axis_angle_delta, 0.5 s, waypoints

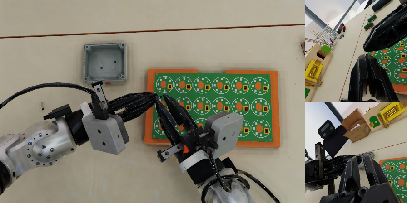R 315 21 117, 85 52 1, 50 -81 -33, 10. L 325 42 110, 43 -89 -18, -75 -23 -62, 2. Camera 163 -12 690, 26 9 -96, 1 -100 -8

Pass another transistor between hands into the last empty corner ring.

right position: 0.1 -0.1 0.0; rotation: -0.91 -0.15 0.39 0.6; gripper: 0.1
left gripper: 0.0
